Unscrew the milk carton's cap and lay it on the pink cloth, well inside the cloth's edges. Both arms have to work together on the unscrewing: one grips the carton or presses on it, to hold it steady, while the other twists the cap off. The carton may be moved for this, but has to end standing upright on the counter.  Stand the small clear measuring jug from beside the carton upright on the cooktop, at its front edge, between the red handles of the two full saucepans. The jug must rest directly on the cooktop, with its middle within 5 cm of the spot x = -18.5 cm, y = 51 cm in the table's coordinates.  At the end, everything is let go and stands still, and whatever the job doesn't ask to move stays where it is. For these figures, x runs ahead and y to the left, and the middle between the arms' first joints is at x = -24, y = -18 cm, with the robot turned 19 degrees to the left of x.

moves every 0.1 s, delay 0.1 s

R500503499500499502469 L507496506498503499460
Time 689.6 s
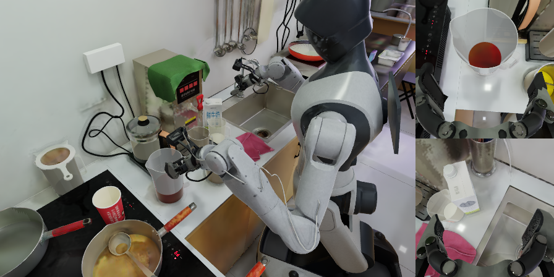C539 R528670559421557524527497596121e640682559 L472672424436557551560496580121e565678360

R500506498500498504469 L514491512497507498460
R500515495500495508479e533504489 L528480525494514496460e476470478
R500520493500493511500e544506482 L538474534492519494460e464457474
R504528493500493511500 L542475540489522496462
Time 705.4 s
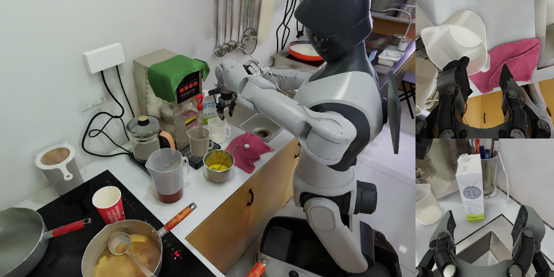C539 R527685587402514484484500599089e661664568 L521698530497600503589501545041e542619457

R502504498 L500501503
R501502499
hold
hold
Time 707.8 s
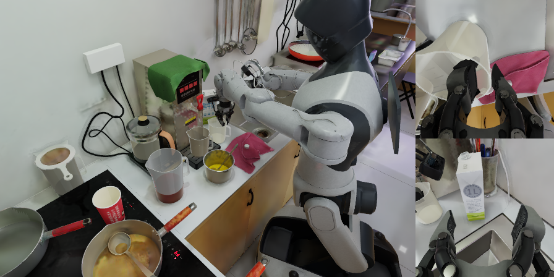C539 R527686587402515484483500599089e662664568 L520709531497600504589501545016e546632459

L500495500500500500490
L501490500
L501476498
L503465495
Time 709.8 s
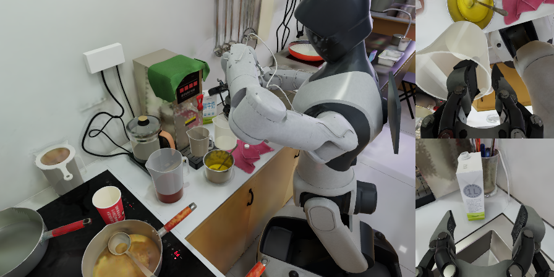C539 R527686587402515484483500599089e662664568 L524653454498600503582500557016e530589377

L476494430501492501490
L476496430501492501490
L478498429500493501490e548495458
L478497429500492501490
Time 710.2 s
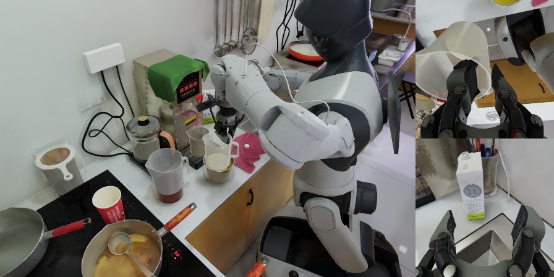C539 R527686587402515484483500599089e662664568 L514651423498600502576501565016e548586355

L477497429501492501490
L476497429501492501490
L476497429501492502490e537495486
L476496429500492502490e531495491
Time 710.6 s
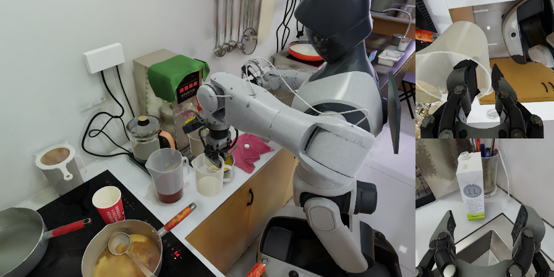C539 R527686587402515484483500599089e662664568 L506651394497600502570500571016e563585345

L477499429500491501490
L479503431500492500490
L481511436501494500490e509497500
L483516438500495501490e505492504
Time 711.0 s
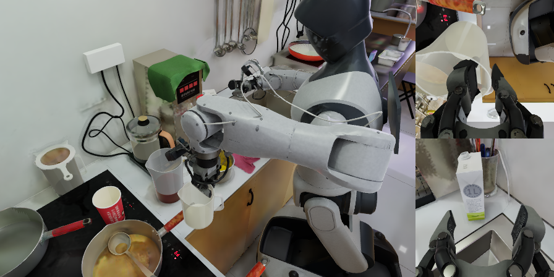C539 R527686587402515484483500599089e662664568 L498652371496600502565501576016e570586342

L487523445499495500490
L489529454499496500490
L492537472e490499504
L494540483e488496506
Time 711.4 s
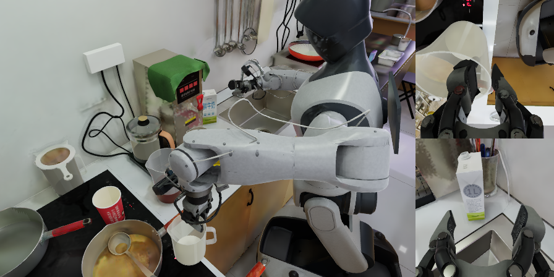C539 R527686587402515484483500599089e662664568 L493662351495600502561501579016e570586342

L499531488
L500523493
L499511498
L499504499e497498502
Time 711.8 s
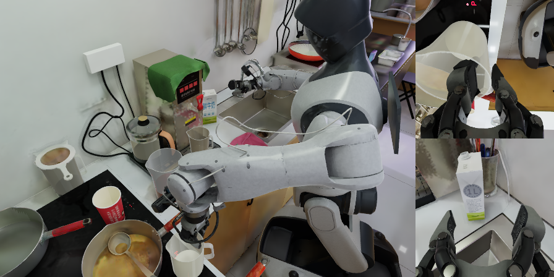C539 R527686587402515484483500599089e662664568 L492673347496600501560501580016e567586343

Le498497503
hold
hold
L498499500
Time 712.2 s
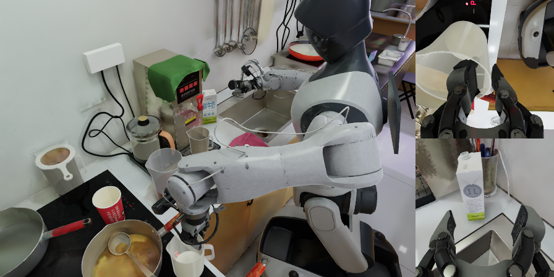C539 R527686587402515484483500599089e662664568 L492673347496600502560501580016e566586344

hold
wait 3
L500505500
L500510499
L501518499
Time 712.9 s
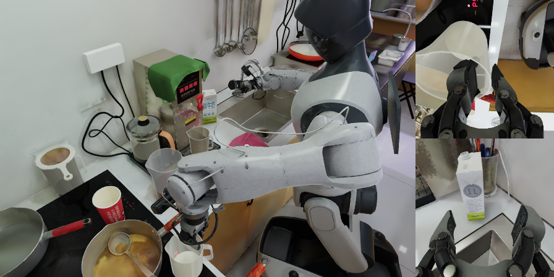C539 R527686587402515484483500599089e662664568 L491675347495600501560502580016e566586343

L502524500
L502523501
L502518501
L502511500501499499521
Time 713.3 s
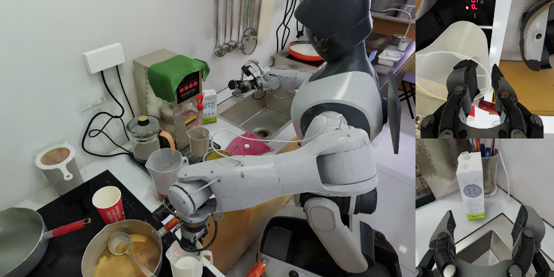C539 R527686587402515484483500599089e662664568 L491682347495600501560502580016e564589342

L502508500500499499521
L501504500500499500518e498498502
L501502501e498497503
hold
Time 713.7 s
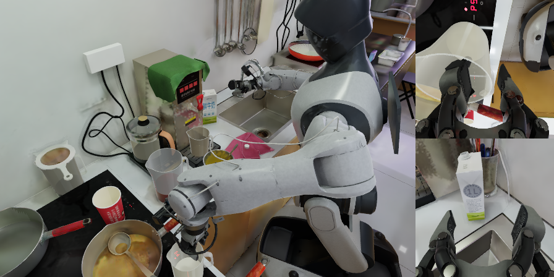C539 R527686587402515484483500599089e662664568 L491684347495600502559502580035e563590342

L502501500
L502501500
L501501500
hold
hold
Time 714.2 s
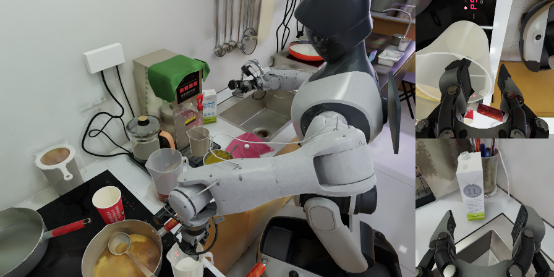C539 R527686587402515484483500599089e662664568 L492684347495600502559501580035e563589343

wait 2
L500498500
L500496500
L500487499
L499478499
L499466500
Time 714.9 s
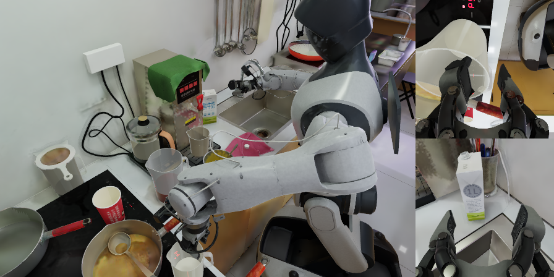C539 R527686587402515484483500599089e662664568 L492681347496600502560500580035e564588343

L500460502
L501459505
L503462507e509475517
L504472507e506477517
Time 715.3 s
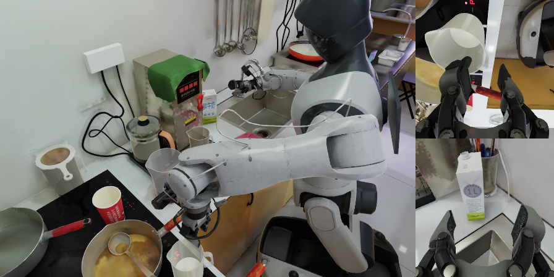C539 R527686587402515484483500599089e662664568 L493667349496600503559500580035e567582346

L503481504
L502492502
L501497500
hold
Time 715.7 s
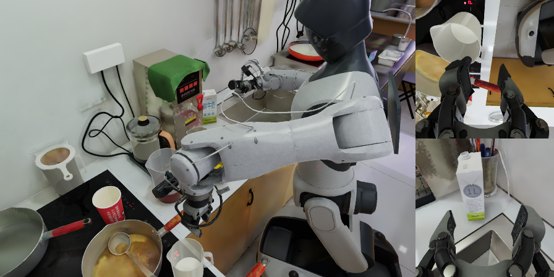C539 R527686587402515484483500599089e662664568 L494660351495600502559501580035e569576350

hold
hold
hold
hold
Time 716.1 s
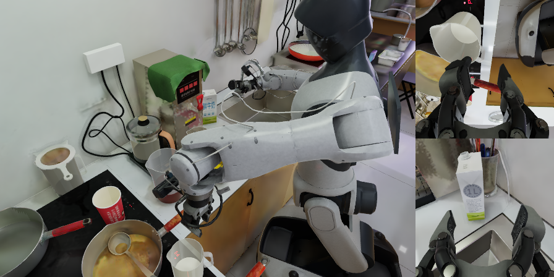C539 R527686587402515484483500599089e662664568 L494660351495600502560501580035e569576350

hold
hold
hold
hold
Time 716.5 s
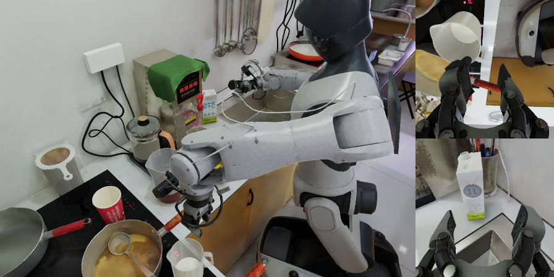C539 R527686587402515484483500599089e662664568 L494660350495600502559501580035e570576350

hold
hold
hold
hold
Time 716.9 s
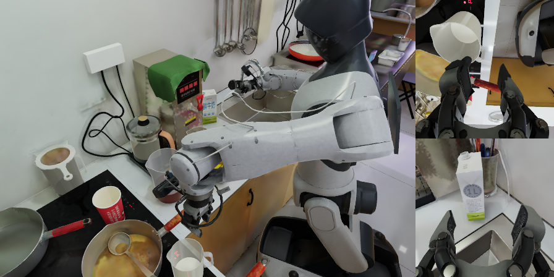C539 R527686587402515484483500599089e662664568 L494660350495600502559501580035e570576350

done
